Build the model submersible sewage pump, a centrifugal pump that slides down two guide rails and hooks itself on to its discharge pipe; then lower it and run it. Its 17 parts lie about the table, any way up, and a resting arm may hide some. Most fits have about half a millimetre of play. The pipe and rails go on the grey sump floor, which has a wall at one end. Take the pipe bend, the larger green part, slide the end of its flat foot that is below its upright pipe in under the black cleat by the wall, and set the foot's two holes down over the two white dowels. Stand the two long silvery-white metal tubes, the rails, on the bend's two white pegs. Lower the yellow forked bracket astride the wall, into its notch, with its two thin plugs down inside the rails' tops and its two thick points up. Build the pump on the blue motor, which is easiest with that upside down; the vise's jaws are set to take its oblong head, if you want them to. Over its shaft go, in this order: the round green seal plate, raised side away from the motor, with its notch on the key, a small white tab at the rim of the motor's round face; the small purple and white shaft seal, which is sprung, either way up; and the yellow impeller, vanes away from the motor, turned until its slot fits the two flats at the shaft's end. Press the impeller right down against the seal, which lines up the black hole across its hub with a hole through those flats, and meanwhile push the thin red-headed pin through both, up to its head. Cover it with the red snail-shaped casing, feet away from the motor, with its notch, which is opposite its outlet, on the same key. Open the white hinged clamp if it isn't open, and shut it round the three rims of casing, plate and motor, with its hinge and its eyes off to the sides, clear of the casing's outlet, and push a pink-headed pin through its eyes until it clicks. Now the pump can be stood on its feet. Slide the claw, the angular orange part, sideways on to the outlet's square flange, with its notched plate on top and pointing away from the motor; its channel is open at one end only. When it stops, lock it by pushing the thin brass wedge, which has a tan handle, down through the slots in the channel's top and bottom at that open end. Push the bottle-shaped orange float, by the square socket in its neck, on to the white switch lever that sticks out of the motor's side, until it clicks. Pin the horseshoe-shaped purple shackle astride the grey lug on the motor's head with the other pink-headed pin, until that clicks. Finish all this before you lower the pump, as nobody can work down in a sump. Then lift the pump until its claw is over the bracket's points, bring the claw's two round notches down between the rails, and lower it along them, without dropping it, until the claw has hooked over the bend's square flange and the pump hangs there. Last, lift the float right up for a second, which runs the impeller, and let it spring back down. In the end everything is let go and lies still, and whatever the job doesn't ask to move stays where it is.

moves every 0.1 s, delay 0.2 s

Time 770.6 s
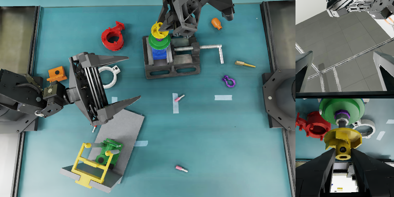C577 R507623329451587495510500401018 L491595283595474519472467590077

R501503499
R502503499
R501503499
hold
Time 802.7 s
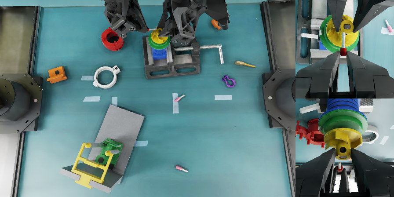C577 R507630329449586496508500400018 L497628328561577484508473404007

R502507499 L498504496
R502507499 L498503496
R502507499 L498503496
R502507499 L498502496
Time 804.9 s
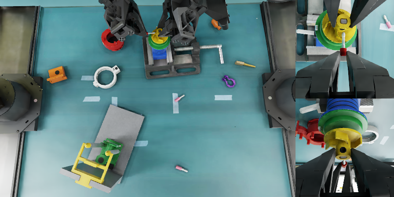C577 R507630329449586496508500400018 L496630327560578482507472404007

R502507499
R502507499
R503507500
R502507499
R502507499
R502507499 L502500500
R502507499 L503501500
R503507500 L504502501
R503507500 L505504501
R502507499 L504504500
R502507500 L503504500
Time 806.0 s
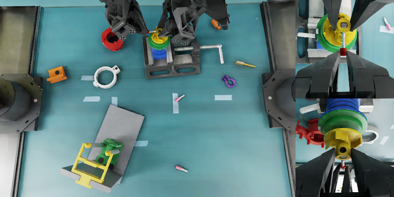C577 R507630329449586496508500400018 L497629327561577483507473404007

R502507499 L503503500
R502507500 L502503499
R502507500 L502503499
R502507500 L502503499
R501507499 L502502499
R501507499 L502500499
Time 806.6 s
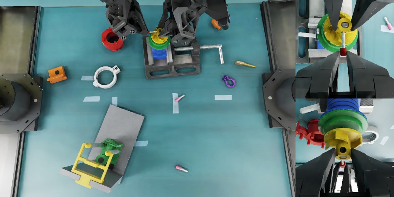C577 R507630329449586496508500400018 L497630327560578483507473404007

R502507499
R502507499
R502507499
R502507499
R502507499
R502507499
R502507500 L503500501
R502507500 L506500501
R502507500 L508499501
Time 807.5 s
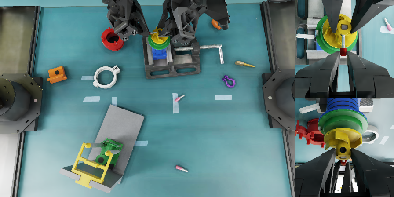C577 R507630329449586496508500400018 L498630327560578482507473404007

R502507500 L508500501
R502507500 L509499501
R502507500 L509499501
R502507500 L506499501
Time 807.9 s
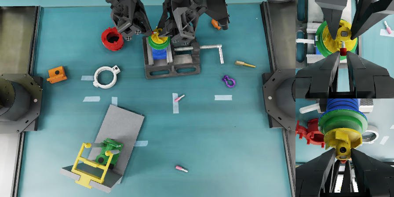C577 R507630329449586496508500400018 L500630327560578482507472404007

R502507500 L504499501
R502507500 L502499500
R502507500
R502507500
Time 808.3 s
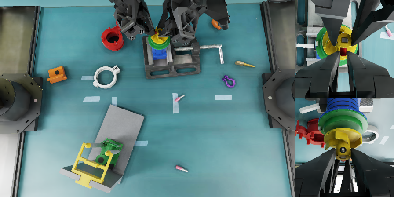C577 R507630329449586496508500400018 L502630327560578482507472404007

R502507500
R502507500
R502507500
R502507500
R502507500
R502507500
R502507499
R502507499
R502507499
R502507499500500498516 L501499500500500499514
R502507499500500498516 L501499500500500499512
R501505499500500498511 L499500500500500500509
R503504501 L497502499
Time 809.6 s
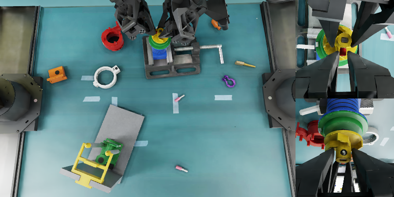C577 R507631329449586496508500400026 L503629327561577483507473404013

R503504502 L496502500
R503504502 L497502500
R503504502 L497503501
R503504502 L497502501
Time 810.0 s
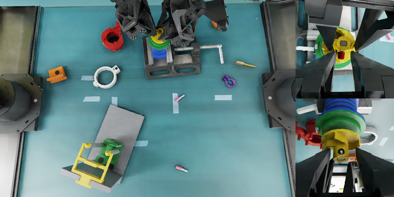C577 R506631328449586496508501400031 L503629327561577483507473404018

R503504502 L498502500
R503504502 L498502500
R503504502 L498501500
R503504502 L499501500
R503504502
R503504502
R503504502
R503504502
R503504502
R503504502
R503504502
R503504502
R503502502 L498500502
R504501503 L497501503
R504500503 L497501503
R504499504 L498499503
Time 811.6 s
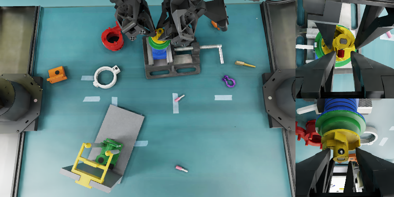C577 R506631328449586496508501400031 L502630327560578482507473404018

R504499504 L499498502
R504499503 L499498501
R503499504 L500498501
R503499504 L500498501
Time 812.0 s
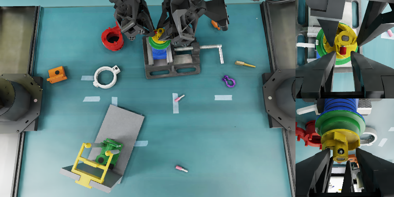C577 R507631328450587496509500400032 L502630327560578482507473404018

R503499504500501499476 L500498501500500499482
R503499504500501499476 L500498501500500499482
R502499504500501500486 L499499501500500500492
R501499502500500500491 L499499502500500500493
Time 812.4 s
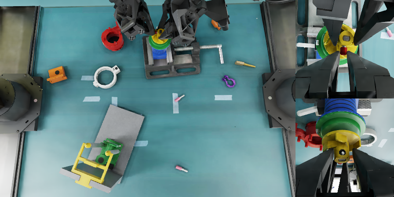C577 R507631328451587496509500400021 L502630327560578482507472404008

R501499502500500500491 L499499502500500500493
R501499502500500500491
R502499502
R501499502
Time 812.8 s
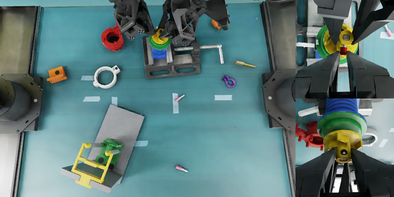C577 R507631329451587496509500400018 L502630327560578482507472404008

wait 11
R501501501
R502503501500500499490
R502504501
R503507501
R502506501 L501499500
R503506501
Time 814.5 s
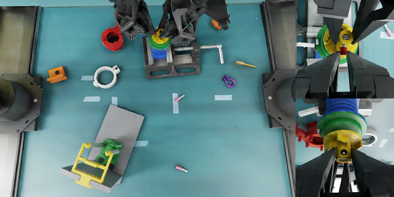C577 R507631329451587496509500400018 L502630327560578482507472404008

R503506501 L502499500
R503506501 L503500500
R502506501 L503499500
R502506501 L503500500
R502505501 L503499500
R502504501 L503500500
R502504501 L503500500
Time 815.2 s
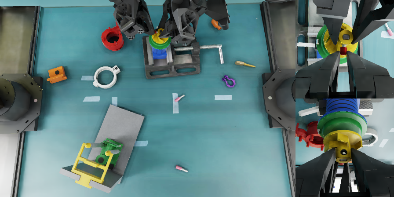C577 R507631329450587496509500400018 L502630328560578482506473404008

R502504500 L503500500
R502504500 L503500499
R501504499 L502499498
R501504499 L502500498
R501504499 L502500498
R501504499 L502500498
R501504499 L501500498
R501504499 L501500499
R501504499
R501504499 L501500499500500500514
R501504499 L501500499500500500511
R501504499 L500501498500500500508
R501504499 L497504496
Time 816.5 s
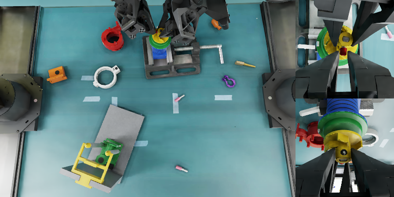C577 R507631329450587496509501400018 L502630328561577482507472404010

R501504499 L496505496
R501504499 L496505496
R501504499 L496505496
R501504499 L497504497
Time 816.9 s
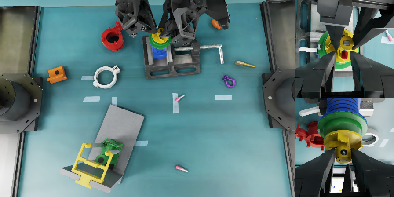C577 R507631329450587496509501400018 L503629329562577483507473404017

R501504499 L499502498
R501504499
R501504499
R501504499
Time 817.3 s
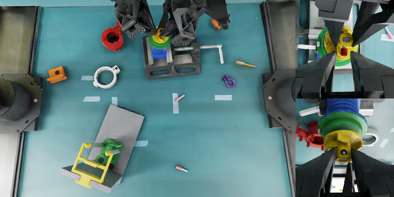C577 R507631329450587496509501400018 L502630328561577482507472404017

R501504499
R501504499
R501504499
R501504499
R501504499
R501504499
R501504499
R501504499 L500500499500500500482
R501504499 L500500500500500500482
R501504499 L500500500500500500493
R501504499 L500500500500500500493
R501504499 L500500500500501500493
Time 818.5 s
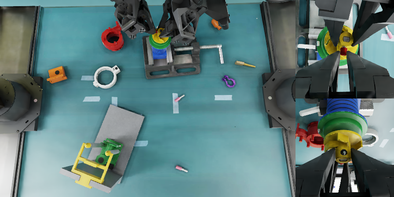C577 R507631329450587496509501400018 L502630328561577482508472404008

R501504499 L501500500
R501504499 L501499499
R501504499 L502500500
R502504499 L503499500
R502504499 L504498500500500499493
R502504499 L504498500
R501504499 L504498500
R501504499 L504498499
R501504499 L504498499
R501504499 L504499499
R501504499 L504498499
R501504499 L503498499
R501504499 L502498500
R501504499 L502498500
